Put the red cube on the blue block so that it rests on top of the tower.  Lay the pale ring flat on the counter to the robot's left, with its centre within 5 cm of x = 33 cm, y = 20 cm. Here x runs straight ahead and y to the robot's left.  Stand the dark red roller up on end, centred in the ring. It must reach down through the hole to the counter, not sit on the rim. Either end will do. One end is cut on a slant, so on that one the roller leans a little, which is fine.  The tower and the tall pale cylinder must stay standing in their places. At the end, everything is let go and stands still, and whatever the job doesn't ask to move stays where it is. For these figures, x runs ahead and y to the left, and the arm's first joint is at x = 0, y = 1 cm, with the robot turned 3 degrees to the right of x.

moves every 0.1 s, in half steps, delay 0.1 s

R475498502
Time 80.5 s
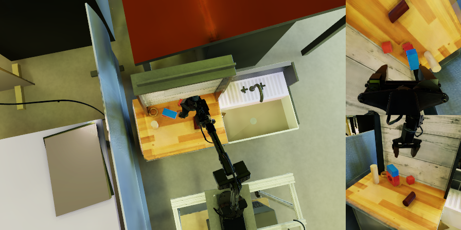C581 R513763296469595510446491416056

R451496505503500497500
R416522509507510495479
R385550512510516495479
R374574508511518496474
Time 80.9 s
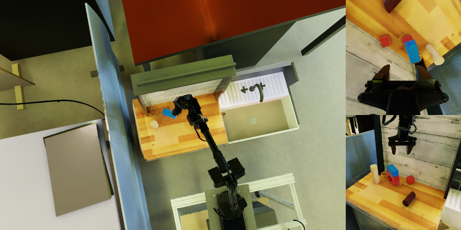C581 R504764298471595515439494421042

R378584503510520498485
R408586500506516500492
R432584497504510501500
R468570494
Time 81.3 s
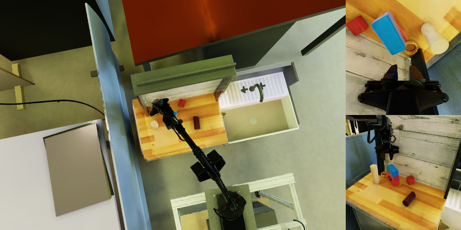C581 R484780300475594524429499430023

R490556494500502497500
R500530497
R500510500
hold
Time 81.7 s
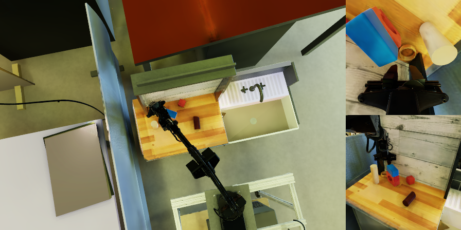C581 R481788300476594525428500431023

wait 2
R497510503
R495516506
R501528508498502499500
R505534510497504497500
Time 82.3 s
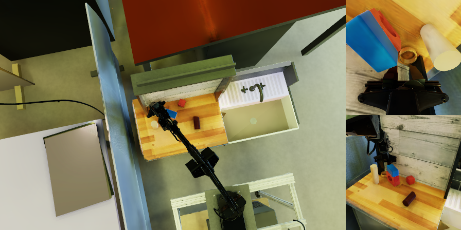C581 R481791300476594525427500431023

R505532510
R505530507
R503522505
R502514504
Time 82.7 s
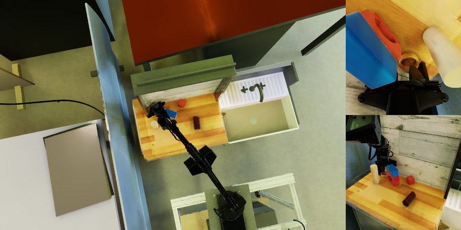C581 R481797300478595524427500432023

R502504504
R502500504
R502498504
R503498505
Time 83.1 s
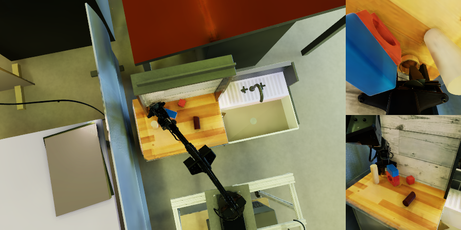C581 R481798301478595524427500432023

R502498504
R502500504
R502498504
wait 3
R503508500
R504514498
R505518497497500500500
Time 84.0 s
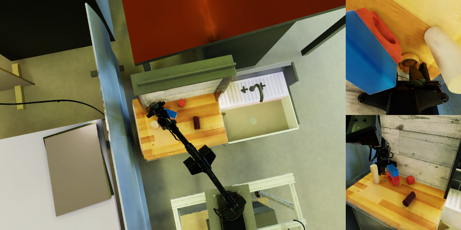C581 R480798301477594525427500432023

R506522500
R504518501
R502508504502500501500
R503506503500500500477
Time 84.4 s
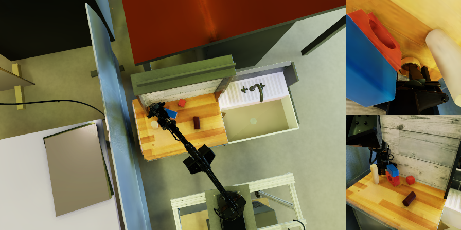C581 R481801301477594525427500432023

R503504500499500502477
R504504498497500500490
R506506500498500499494
R503504500498500499494
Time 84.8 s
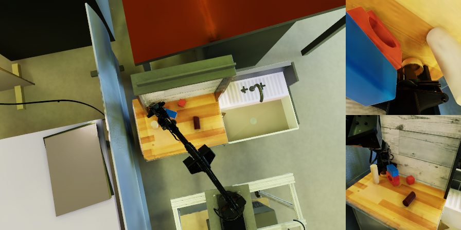C581 R480800302476594526427500432006

R503504500497500500494
R503490497
R508476494
R503444500
R502420504500502500494
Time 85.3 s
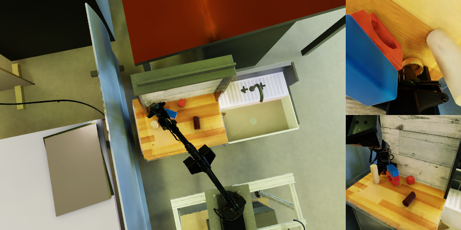C581 R481800301478594524427500432006

R500400503503500503494
R500394494503498503494
R508410478502492504494
R516428466503488505494
